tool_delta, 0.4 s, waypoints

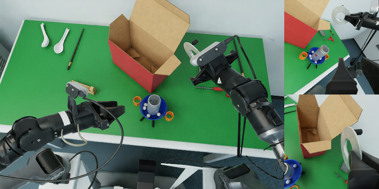R 189 566 351, -24 55 80, 82 -33 48, 10. L -67 560 189, 82 38 42, 57 -62 -54, 37. Camera 861, 0 93 38, 100 0 0

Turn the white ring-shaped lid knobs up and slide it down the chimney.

R510474489506513463490 L507503499499502501499
